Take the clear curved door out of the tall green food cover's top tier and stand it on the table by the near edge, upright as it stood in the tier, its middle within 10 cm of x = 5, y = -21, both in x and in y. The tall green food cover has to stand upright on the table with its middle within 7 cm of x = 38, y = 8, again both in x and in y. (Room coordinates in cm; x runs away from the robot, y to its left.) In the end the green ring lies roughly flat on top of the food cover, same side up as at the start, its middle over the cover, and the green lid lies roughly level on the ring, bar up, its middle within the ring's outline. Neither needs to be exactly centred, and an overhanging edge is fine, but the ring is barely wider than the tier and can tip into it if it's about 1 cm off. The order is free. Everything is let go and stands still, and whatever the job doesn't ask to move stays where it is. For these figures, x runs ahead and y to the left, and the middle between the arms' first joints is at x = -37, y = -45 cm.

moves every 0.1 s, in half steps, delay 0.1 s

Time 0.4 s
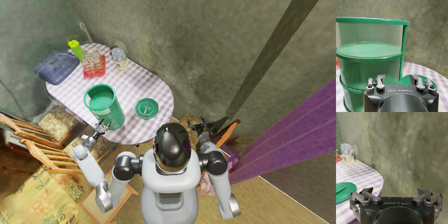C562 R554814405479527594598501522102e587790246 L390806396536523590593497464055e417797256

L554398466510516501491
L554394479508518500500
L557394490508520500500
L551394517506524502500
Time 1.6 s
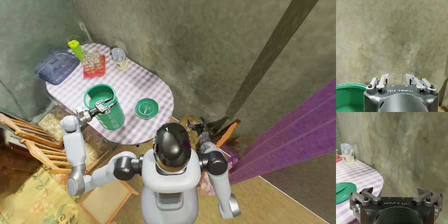C562 R554814405479527594598501522102e587790246 L414759411571521567569501427042e379773278

L490482568494512507500
L482488568491510510500
L478486566491510510500e455384572
L461494559488506513500e474406574
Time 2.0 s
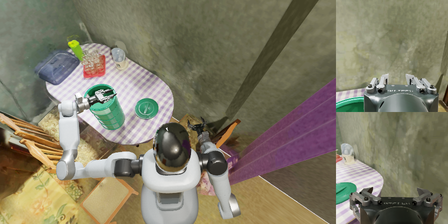C562 R554814405479527594598501522102e587790246 L413754425576527559561501421042e369757294

L442504556486502519500
L442500554487502517500
L442498541487498515500
L433502530486494519500e505468552
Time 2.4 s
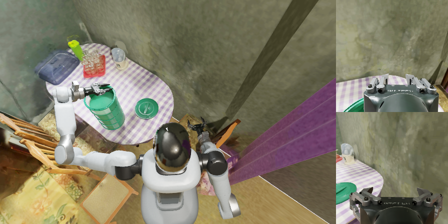C562 R554814405479527594598501522102e587790246 L404755435573543553558501418042e367747311

L428510516484490518500e499460531
L427516505484490518500
L427522499484490518500
L433516501485488516500
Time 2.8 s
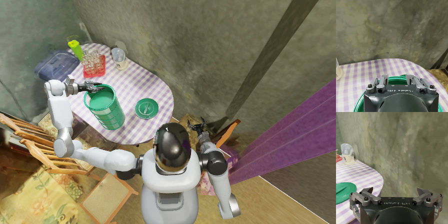C562 R554814405479527594598501522102e587790246 L389758438562559551563501422042e368740319

L432520498482488518500
L426520495482488520500
L426522495482490518500
L426522495482490518500
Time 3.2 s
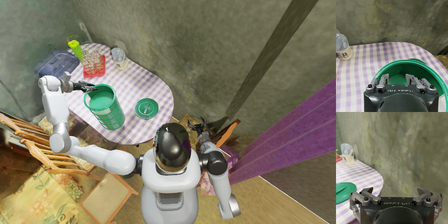C562 R554814405479527594598501522102e587790246 L375763437550573547568500427042e368730321

L453514496490492512500
L461510497491494510500
L457514496488494511500
L459510498489494509500
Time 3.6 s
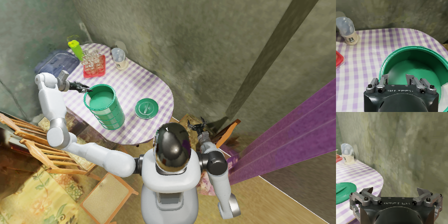C562 R554814405479527594598501522102e587790246 L364766436540581542572500431042e369721324

L473506498494494505500
L475506499494496505500
L478506497494496507500
L477504499494496507500
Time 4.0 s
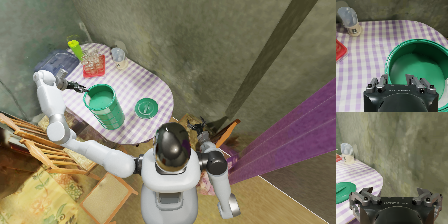C562 R554814405479527594598501522102e587790246 L359768436535585539574500433042e370716327

L482504499495498503500
L484504499497498503500
L480504498496496505500
L484504499496496505500
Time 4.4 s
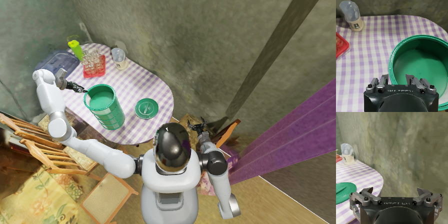C562 R554814405479527594598501522102e587790246 L355769436532587537575500434042e372712330

L487504500495498503500
L492502500
L492500498
hold
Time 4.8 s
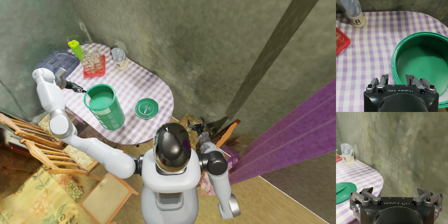C562 R554814405479527594598501522102e587790246 L353770436530589535576500435042e373711332

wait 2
L500500500
L501502502500498500500
L503510509500488500500
L510520516500480500500
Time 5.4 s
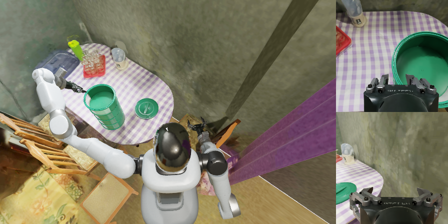C562 R554814405479527594598501522102e587790246 L352770436529589536578500437042e373711331

L521532521502482501500
L527542527502486501500e493504488
L525544522498494499500e503498505
L514540515
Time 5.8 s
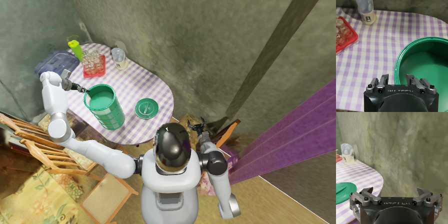C562 R554814405479527594598501522102e587790246 L355777441524588540585500448042e371712327

L505520510
L498506501
L497498503502500501460
L499498502502500501460
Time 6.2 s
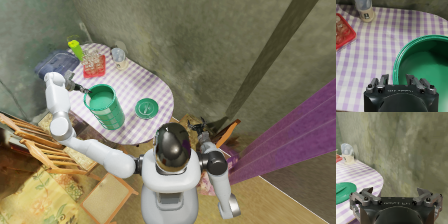C562 R554814405479527594598501522102e587790246 L357781442524589539585500448036e372713329

L499498502502500501470
L504500501500500500490
L504500501500500500490
L504500501500500500490
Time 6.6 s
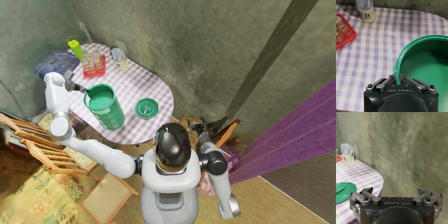C562 R554814405479527594598501522102e587790246 L356781442523589539586500448010e371713328

L502498501505500506490
L500498500507500511490
L502498501509502513490
L503498503510502516490
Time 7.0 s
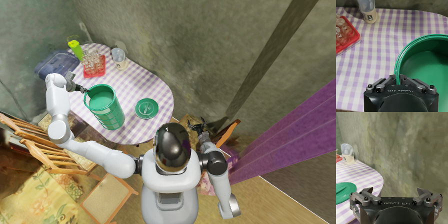C562 R554814405479527594598501522102e587790246 L356781442519588543586506449011e370714325

L504496501508500515490
L504496501506500514490
L504492501505502510490
L504490501505502506490
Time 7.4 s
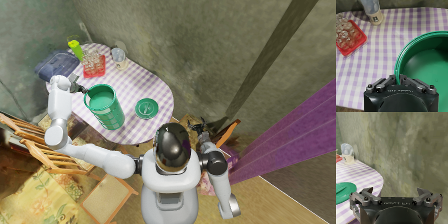C562 R554814405479527594598501522102e587790246 L356780442510588547584517449011e367715319

L499488502e500486494
L497486503e501482496
L497480503
L498478506
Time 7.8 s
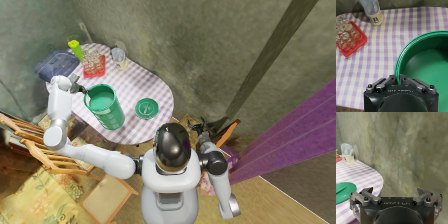C562 R554814405479527594598501522102e587790246 L356779442509588548584519449011e367713318

L498472506499498498490
L501470502497500491490
L498464501493500483490
L492464500488498478490
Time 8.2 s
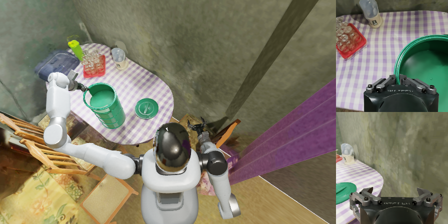C562 R554814405479527594598501522102e587790246 L358773442514588545584514447011e369711321

L485468502490496484490
L478480497491494489490
L484494497495496494490e516480524
L487500500e507486506
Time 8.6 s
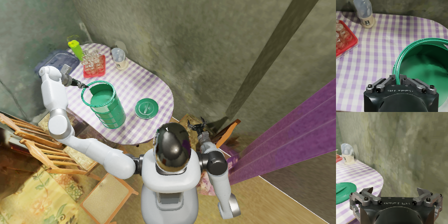C562 R554814405479527594598501522102e587790246 L358767442525588540585500447011e373706329

L487504496
L494502498
L494502498
L494502498
L496502499
hold
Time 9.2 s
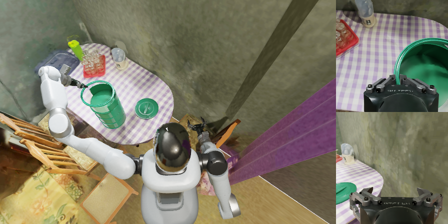C562 R554814405479527594598501522102e587790246 L357767442524589540585500448011e374705330

hold
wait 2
L511500499
L521498498
L549498498
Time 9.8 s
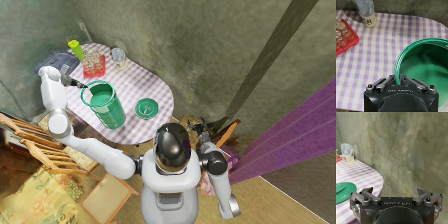C562 R554814405479527594598501522102e587790246 L358768442523589540586500449011e373705329

L568496497
L582494498e499470477
L584494498e514434481
L574502491
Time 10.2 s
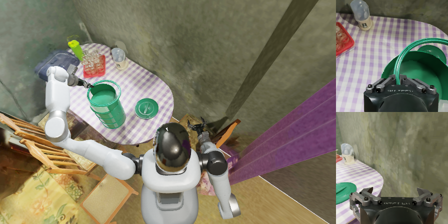C562 R554814405479527594598501522102e587790246 L371766442524588541586500449011e372701324

L571504488
L576504491e529432494
L576502491498500501490e532434497
L571508486
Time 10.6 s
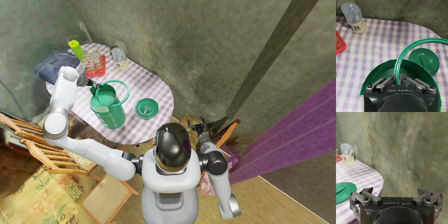C562 R554814405479527594598501522102e587790246 L385766441524588541586500449011e377688321

L574514485
L575514487
L573516486e525464501
L574520485e522470503
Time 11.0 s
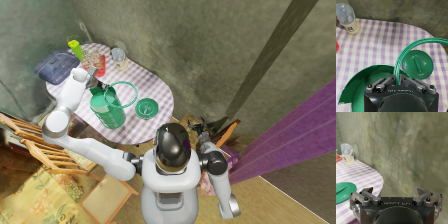C562 R554814405479527594598501522102e587790246 L400768440523588541587500450011e380680320

L572522484
L572526484
L572526484
L572528482e528472512
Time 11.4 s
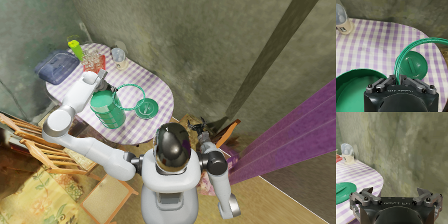C562 R554814405479527594598501522102e587790246 L413772437522589540587501450011e383677321

L570534481e535464517
L561540479
L559544476
L557550476e527482521
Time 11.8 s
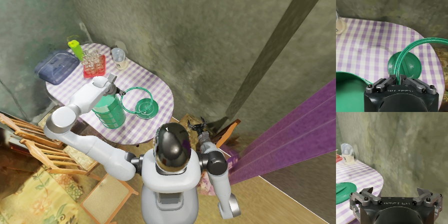C562 R554814405479527594598501522102e587790246 L425779434522589540587501450011e388673323

L553552476e534476525
L540560470
L530564469
L524566470e511504524
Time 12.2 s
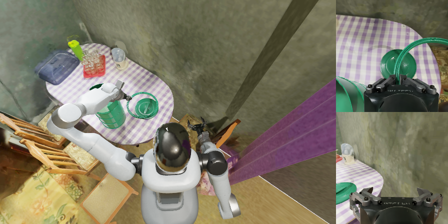C562 R554814405479527594598501522102e587790246 L434790430523589541586501450011e391671328

L519566470498498499490e511506524
L508570467
L503570468
L498570470
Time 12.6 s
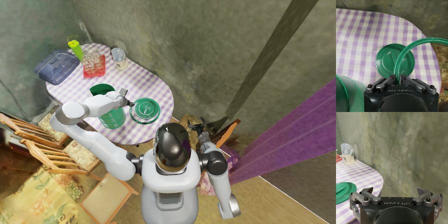C562 R554814405479527594598501522102e587790246 L437803424522589541587501450011e392673332

L498568472
L494568471
L493568469e476542511
L494570471e476546511
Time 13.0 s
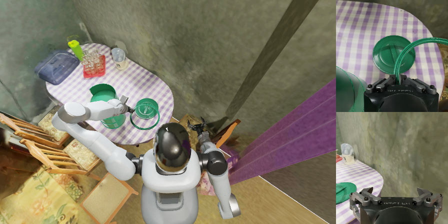C562 R554814405479527594598501522102e587790246 L435817419522589540587501450011e389680336

L500568473
L499564475
L495564474
L494566473
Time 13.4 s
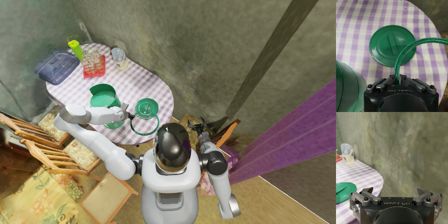C562 R554814405479527594598501522102e587790246 L434831414522589540587501450011e386688339

L490568476e484550512
L490568476e482552511
L492564479
L494562479
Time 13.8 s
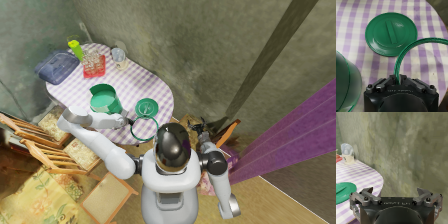C562 R554814405479527594598501522102e587790246 L432845408522589540587500450011e383698343

L493566488
L495564494
L496554499e499548516
L498540501e496540507
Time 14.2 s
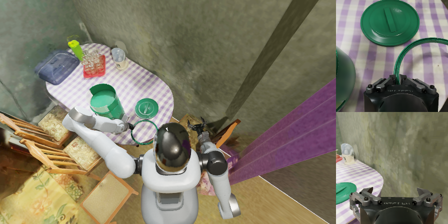C562 R554814405479527594598501522102e587790246 L431858404523589539587500450011e384707347

L499532504
L500528506
L500522506
L500516506
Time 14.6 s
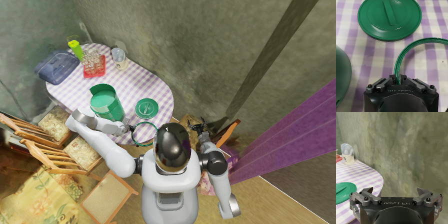C562 R554814405479527594598501522102e587790246 L431865404522589539587500450011e384713349

L502512507
L503512505
L502514507
L501514504
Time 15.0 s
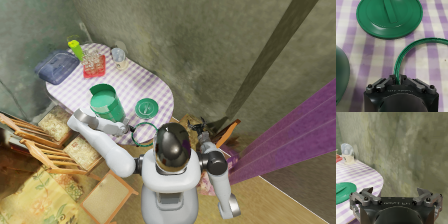C562 R554814405479527594598501522102e587790246 L431868404522589539587500450011e385716351

L501512504
L503506505501498498530
L502500507501498498530
L503500505500500500524
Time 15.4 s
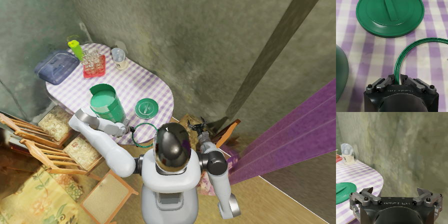C562 R554814405479527594598501522102e587790246 L431870404522589540587500451024e385717351

L502500501500500500507
hold
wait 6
L499494498
L497486497
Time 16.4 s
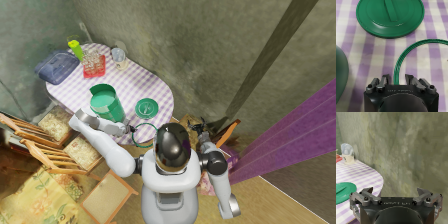C562 R554814405479527594598501522102e587790246 L431870405523589540587500451039e385717351

L496460493500498500500
L496438486500496500500
L514414502505484497500
L531402516507472496500e462470438
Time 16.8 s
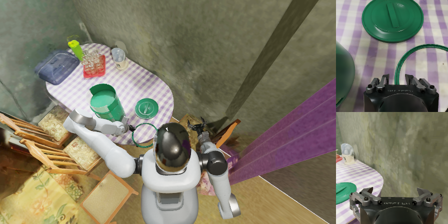C562 R554814405479527594598501522102e587790246 L430860405520588542589501455039e382711345

L537392522508468494500e461480434
L534386527510468495500
L518384530509468497500
L504386528509468497500
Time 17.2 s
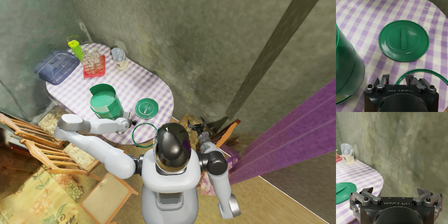C562 R554814405479527594598501522102e587790246 L433838410510585552598501479039e375705334

L490386533511466497500e473502444
L484388531511468497500e476508449
L484388533511468499500
L483388535510466501500
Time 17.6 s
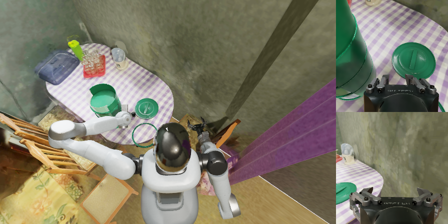C562 R554814405479527594598501522102e587790246 L429815417496581558600500506039e371704324

L483384537512468502500e502488499
L481384536512468502500e505490504
L481386536512466502500
L477386541511466505500
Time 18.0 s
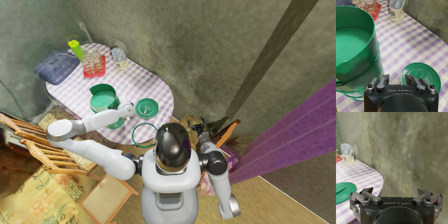C562 R554814405479527594598501522102e587790246 L425792423480577560595500532039e373700324

L465402540511470505500
L454418541511474503500e509490511
L453458530506482502500e498508501
L463488520502492501500
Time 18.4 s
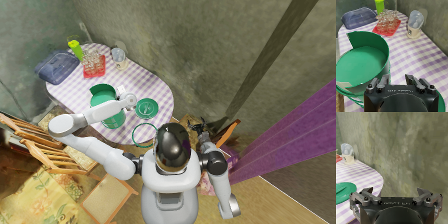C562 R554814405479527594598501522102e587790246 L417774430465572560586500550039e376694328

L466502511
L472500510
L476500510502496501500
L481498509
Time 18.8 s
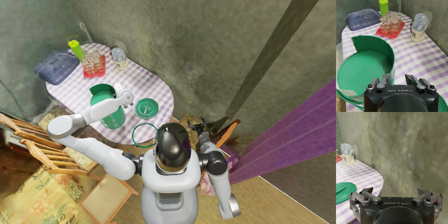C562 R554814405479527594598501522102e587790246 L411773433463572559585500553039e375696326

L484500506
L484502506
L483502507
L483500507500498500500
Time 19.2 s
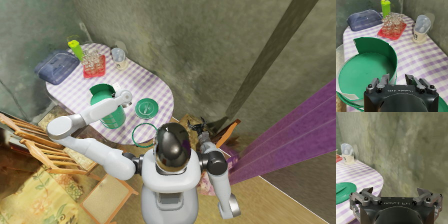C562 R554814405479527594598501522102e587790246 L409773434463572559584500554039e374697326

L488498505
L496500501
hold
hold
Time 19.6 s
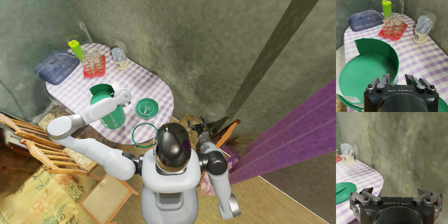C562 R554814405479527594598501522102e587790246 L407773435462572559584500554039e374697325

L497502503500502500500
L494506507500504500500
L485516521500512500500
L480526532499520502500
L472540538499514502500
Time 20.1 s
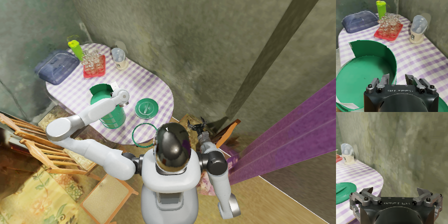C562 R554814405479527594598501522102e587790246 L406775438467571562588500548039e373698324

L472546544500508500500
L474538536
L479528527
L491514516
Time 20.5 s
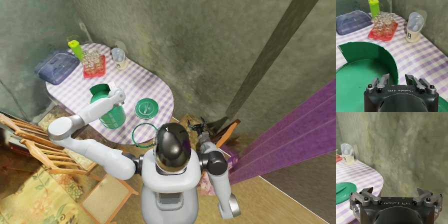C562 R554814405479527594598501522102e587790246 L402783445470571563591500542039e373701326

L494506505
L498500501500500500461
L498500501500500500461
L498500501500500500473
